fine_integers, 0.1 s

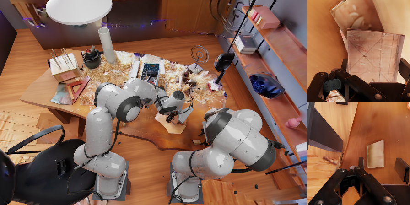R 227 -352 53, -4 40 -91, 100 10 0, 58. L 399 -159 40, 7 -2 -100, -79 62 -7, 86. Camera -171 -5 1188, 52 0 -86, 4 -100 3
22745,-35200,5297,-18832,-20776,-3955,5789,39897,-15908,4048,-13546,27781,-751,8613

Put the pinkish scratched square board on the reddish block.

22746,-35199,5298,-18832,-20776,-3956,5844,39667,-15746,4353,-13564,27803,-747,8880
